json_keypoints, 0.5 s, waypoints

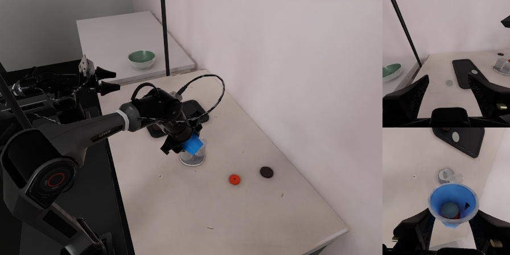R 331 -140 178, 38 25 -89, 86 27 44, 59. L 184 294 165, 97 0 -26, 0 -100 0, 94. Camera 142 -600 702, 29 67 -69, 92 -39 0
{"right": {"points": [285.8, -170.4, 285.3, 297.5, -150.7, 161.2, 364.8, -129.6, 195.8]}, "left": {"points": [68.2, 294.8, 196.0, 184.0, 237.5, 165.0, 184.5, 351.3, 165.5]}}

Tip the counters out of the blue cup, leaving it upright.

{"right": {"points": [274.6, -192.3, 212.8, 277.9, -179.9, 89.7, 331.4, -159.1, 108.0]}, "left": {"points": [68.3, 294.7, 196.0, 184.0, 237.5, 165.0, 184.5, 351.2, 165.4]}}
